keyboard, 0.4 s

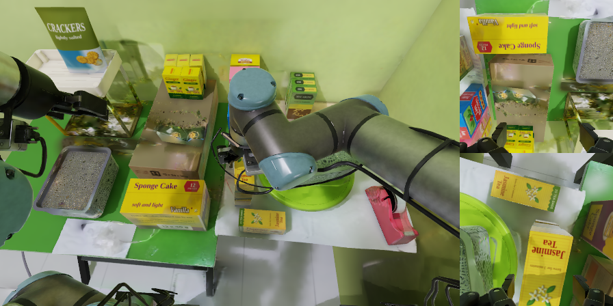R 16 569 327, -3 99 14, -99 -1 -15, 70. L -307 352 319, 2 89 45, -100 0 5, 87. Camera 771, -4 85 53, 100 4 0

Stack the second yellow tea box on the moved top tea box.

R> a1 w4 e3 x1
